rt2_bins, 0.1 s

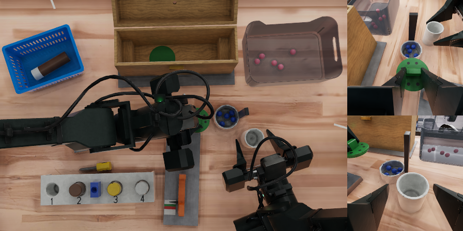R 34 -171 36, 86 27 -44, 30 -95 0, 66. L 75 -42 74, 13 -70 -70, -98 -18 -1, 22. Camera 2 1 858, 11 0 -99, 0 -100 0

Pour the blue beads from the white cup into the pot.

0 128 128 128 128 128 128 44 128 128 128 128 128 128 255
